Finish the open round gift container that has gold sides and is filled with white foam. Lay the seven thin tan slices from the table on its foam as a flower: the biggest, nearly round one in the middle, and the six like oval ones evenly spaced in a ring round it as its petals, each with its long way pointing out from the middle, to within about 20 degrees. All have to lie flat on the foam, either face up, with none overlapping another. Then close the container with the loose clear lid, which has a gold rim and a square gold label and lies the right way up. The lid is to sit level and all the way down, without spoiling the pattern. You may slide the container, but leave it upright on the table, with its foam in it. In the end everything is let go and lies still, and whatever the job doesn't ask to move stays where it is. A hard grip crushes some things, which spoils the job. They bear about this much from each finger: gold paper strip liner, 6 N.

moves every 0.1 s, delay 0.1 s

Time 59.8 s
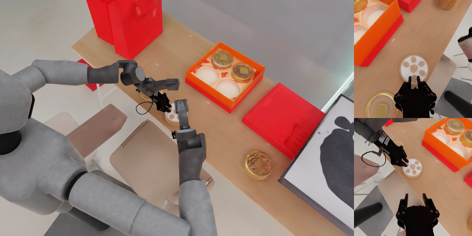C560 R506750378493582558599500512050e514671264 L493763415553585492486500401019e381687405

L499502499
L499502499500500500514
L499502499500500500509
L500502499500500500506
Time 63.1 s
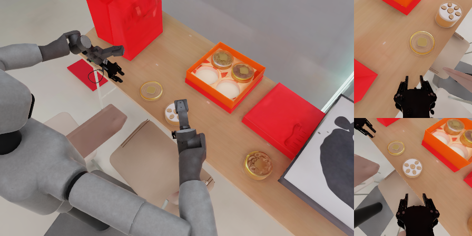C560 R506750378493582558599500512050e514671264 L429765465553585497494500400041e335682416

L484504513
L486504511500498500500
L488505509
L487505509
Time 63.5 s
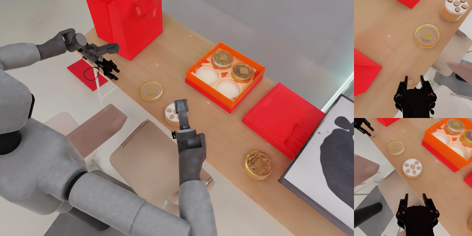C560 R506750378493582558599500512050e514671264 L423766471553585498495501400043e334682416

L490504507
L491503506
L493502505
L493504505
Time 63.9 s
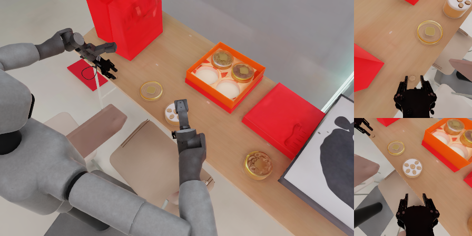C560 R506750378493582558599500512050e514671264 L420768473553585498496500400043e334683416

L494505505
L495506503499499500500
L498503501
hold
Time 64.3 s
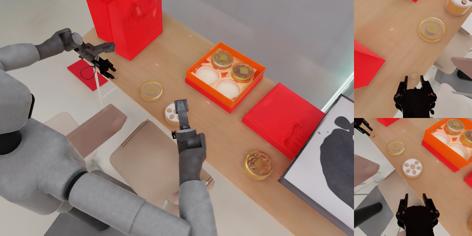C560 R506750378493582558599500512050e514671264 L418769475553585498497500400043e334684415

hold
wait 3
L504504500500499500500
L508509499
L506511499500499500495
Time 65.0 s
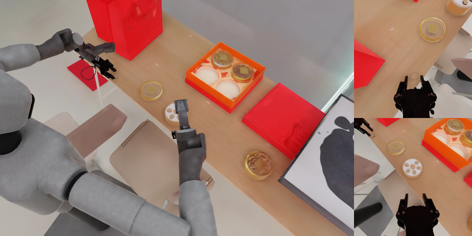C560 R506750378493582558599500512050e514671264 L419770475553585499497500400043e335684415

L502509500500499500495
L499506501500499500495
L500504500
L500503500500500500495
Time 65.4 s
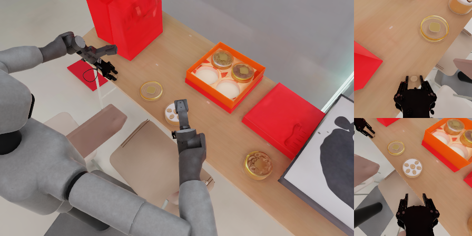C560 R506750378493582558599500512050e514671264 L420773474553585499498500400038e337686415

L500503500
L499503500500500501492
L499503500500500501494
L499503499500500501488
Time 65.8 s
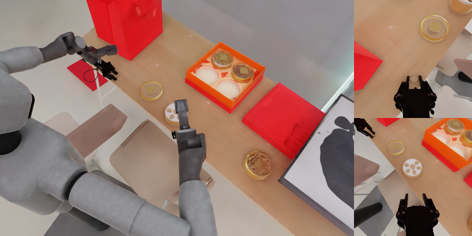C560 R506750378493582558599500512050e514671264 L420774475553585499498500400030e337686415

L499503499500500500490
L499502499500500500494
L498502499
L498502499
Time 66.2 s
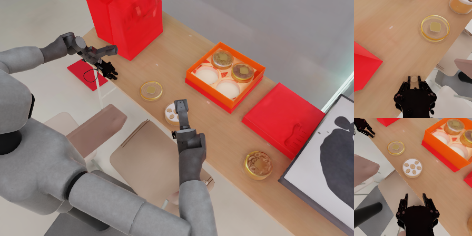C560 R506750378493582558599500512050e514671264 L420774475554584499498500400024e337686415

L498502499
L502496497500500501506
L505490495500499500500
L516484489
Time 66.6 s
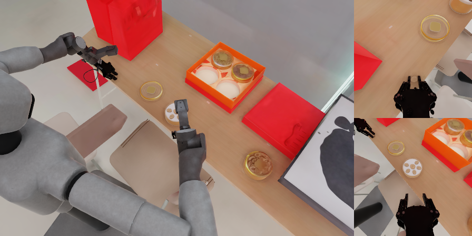C560 R506750378493582558599500512050e514671264 L420774474553585499499500400024e337686415

L526480486501499498500
L527481487
L527484486501499498500
L530486485
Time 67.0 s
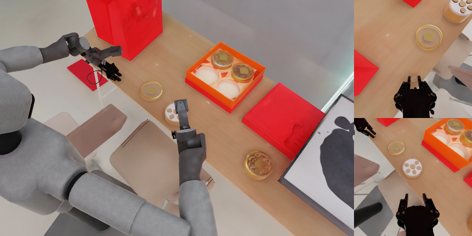C560 R506750378493582558599500512050e514671264 L427769468553585500501500400024e336685415

L536486479500500498500
L525489487
L524490487501500498500e506506499
L527490485501498498500e508508498
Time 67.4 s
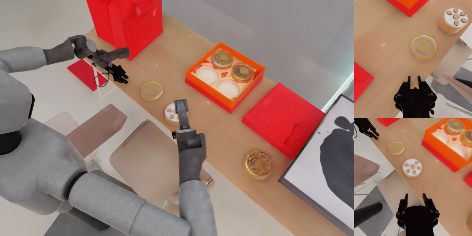C560 R506750378493582558599500512050e514671264 L437766462554584501502500400024e338685416

L536490477
L524493485
L524493486500500498500
L527493484500498499500
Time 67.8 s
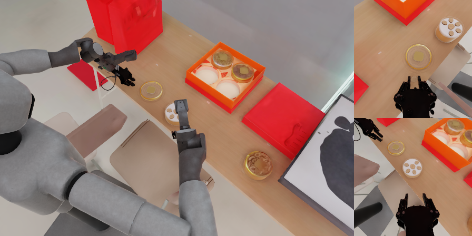C560 R506750378493582558599500512050e514671264 L447764456555583502504500400024e342687415

L535492477
L524493485500500498500
L523494486e512509496
L527495484501498499500
